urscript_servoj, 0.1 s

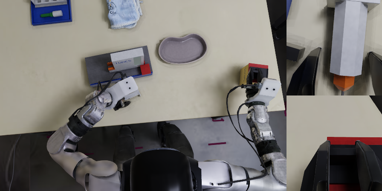R joints 14 -74 9 -3 75 -16 -12, 296 -356 93, 95 -20 -24, -21 -98 0, 22. L joints -37 54 -36 -23 -23 61 -43, 253 82 12, 17 -47 -87, -94 -34 0, 43. Camera 114 31 921, 15 -1 -99, -7 -100 0
servoj([0.2459, -1.2910, 0.1654, -0.0567, 1.3137, -0.2738, -0.2040]) # right
rq_move(186) # right
servoj([-0.6429, 0.9408, -0.6361, -0.4014, -0.3945, 1.0730, -0.7530]) # left
rq_move(118) # left

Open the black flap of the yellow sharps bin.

servoj([0.2667, -1.2901, 0.1387, -0.0524, 1.3807, -0.2657, -0.1500]) # right
rq_move(255) # right
rq_move(120) # left
